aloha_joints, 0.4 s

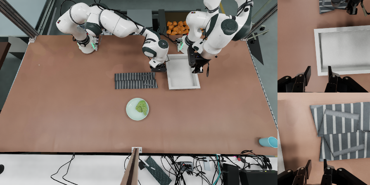R joints 58 55 13 -63 -11 117 72, 307 182 81, -1 0 -100, -2 -100 0, 30. L joints -13 -18 -5 -130 -1 111 75, 435 402 328, -1 0 -100, -100 2 1, 40. Camera 859 32 1055, -33 -1 -95, -1 100 -1
[-0.219, -0.317, -0.080, -2.267, -0.016, 1.932, 1.311, 0.45, 1.012, 0.963, 0.223, -1.095, -0.186, 2.044, 1.256, 0.34]

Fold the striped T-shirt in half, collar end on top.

[-0.221, -0.317, -0.078, -2.267, -0.016, 1.932, 1.311, 0.44, 1.007, 0.949, 0.224, -1.118, -0.186, 2.051, 1.255, 0.33]
